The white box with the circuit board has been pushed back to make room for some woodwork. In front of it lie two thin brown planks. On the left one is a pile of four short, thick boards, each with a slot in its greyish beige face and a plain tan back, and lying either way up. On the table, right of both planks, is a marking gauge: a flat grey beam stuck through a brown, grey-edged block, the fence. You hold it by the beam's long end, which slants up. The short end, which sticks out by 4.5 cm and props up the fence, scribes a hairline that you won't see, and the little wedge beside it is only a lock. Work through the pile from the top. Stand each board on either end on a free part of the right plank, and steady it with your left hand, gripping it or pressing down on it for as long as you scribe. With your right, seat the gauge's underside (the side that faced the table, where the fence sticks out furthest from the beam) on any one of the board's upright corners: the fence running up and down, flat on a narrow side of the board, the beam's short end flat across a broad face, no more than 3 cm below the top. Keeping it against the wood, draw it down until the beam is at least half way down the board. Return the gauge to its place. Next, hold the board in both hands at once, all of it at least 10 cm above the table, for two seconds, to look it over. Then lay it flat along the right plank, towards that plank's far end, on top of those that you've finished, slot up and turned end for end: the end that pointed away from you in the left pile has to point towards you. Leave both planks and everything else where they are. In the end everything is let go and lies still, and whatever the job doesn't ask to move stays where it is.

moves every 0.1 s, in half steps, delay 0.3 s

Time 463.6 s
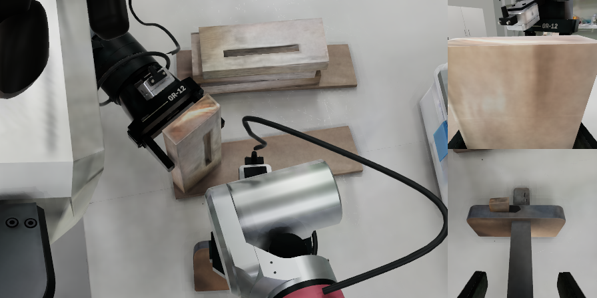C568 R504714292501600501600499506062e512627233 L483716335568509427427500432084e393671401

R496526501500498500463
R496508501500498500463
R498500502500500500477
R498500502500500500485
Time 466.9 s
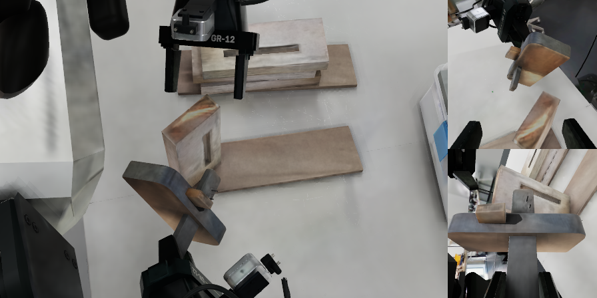C568 R476698294481536591539588473029e477626198 L487685341487555418404513524071e450630434

R475498522531532530490 L518514510525544499500
R473496535522522521490 L513512509519530498500
R466496548512512511490 L509508504513520498500
R471494545505504505490 L504504503506510499500e521474486
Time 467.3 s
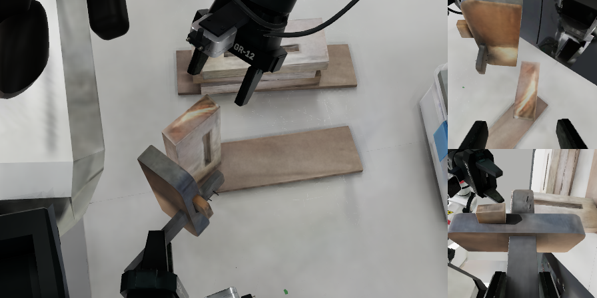C568 R472698297503509600508599491029e466641196 L491689345459572445423504563065e469633424

R476494538 Le511468496
R488496520 L504500503
R497494507
hold
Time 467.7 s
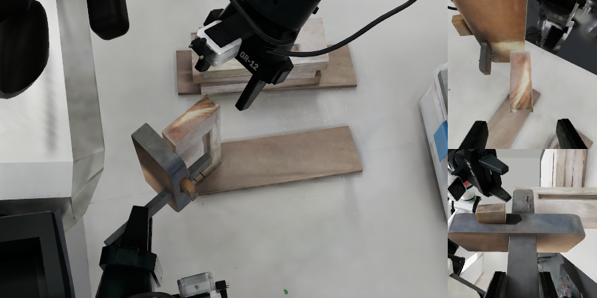C568 R466698306511502599500600498029e459650198 L492690346453576456431500573065e476631418

hold
R500496500
R500496500
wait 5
L493512495500500500479
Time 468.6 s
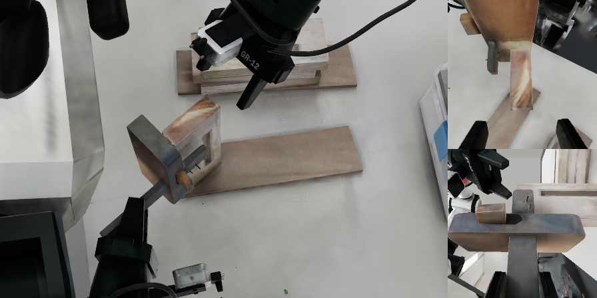C568 R465698308511501599500600499029e458652199 L492690346453577456431500573065e477629418

L486524487500500500479
L472540476500500502488
L465550471
L466544475e506512491
L473532481e508506491
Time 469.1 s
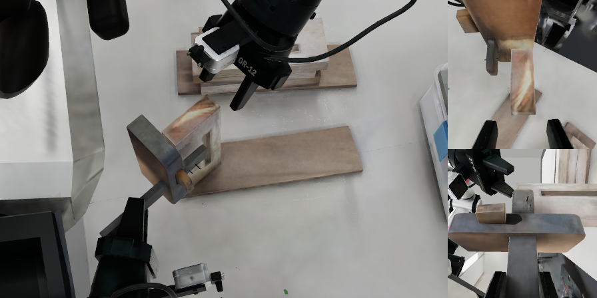C568 R465698308511501599500600499029e458652199 L491694344454577456431500572046e477630418

L488514489500502500468
L495504495500502500468
L498502498500500500480
L498502498500500500485
